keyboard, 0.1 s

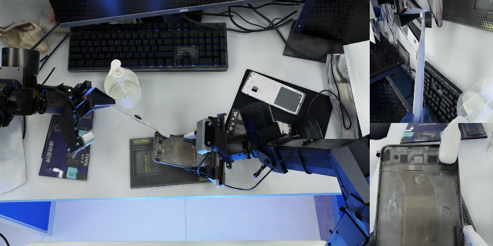R 25 813 273, -90 44 3, 4 2 100, 74. L -150 681 338, 80 56 22, -57 82 2, 7. Camera 866, 1 92 39, 100 -1 0

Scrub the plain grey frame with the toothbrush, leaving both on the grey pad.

R> x41 L> x7
